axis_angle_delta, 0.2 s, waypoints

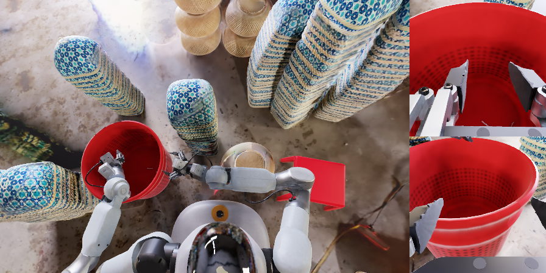R 352 283 495, 28 89 -37, 95 -30 0, 91. L 393 574 464, 64 47 -61, 59 -81 0, 44. Camera 177 12 1507, 29 7 -95, 4 -100 -6

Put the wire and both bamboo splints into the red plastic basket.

right position: 0.0 -0.4 0.2; rotation: -0.04 -0.37 0.93 0.8; gripper: 9.2
left position: -0.1 0.0 0.0; rotation: -0.39 0.90 0.21 0.4; gripper: 4.5
